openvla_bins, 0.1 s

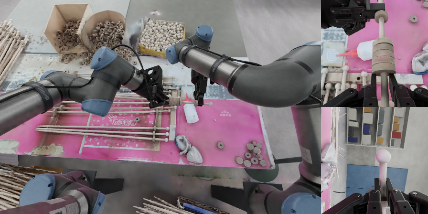R 173 -18 645, -7 90 -43, 8 -42 -90, 10. L 23 -28 639, 63 36 69, -5 90 -43, 20. Camera 748, -4 -43 -90

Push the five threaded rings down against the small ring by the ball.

128 128 128 128 128 128 0 139 129 128 128 128 128 59
